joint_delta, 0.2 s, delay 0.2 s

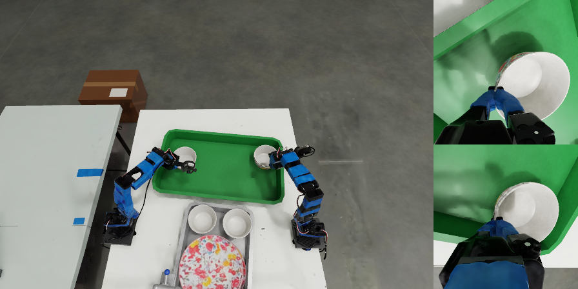R joints 72 13 -4 65 2, 259 -222 77, 24 10 -96, 91 33 26, 2. L joints -58 23 -10 61 3, 240 163 65, 24 -17 -96, 81 -52 29, 4. Camera -199 -33 934, 53 4 -85, 5 -100 -1

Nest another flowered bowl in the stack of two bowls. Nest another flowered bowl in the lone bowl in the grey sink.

R498517326649498498 L505514449541505496
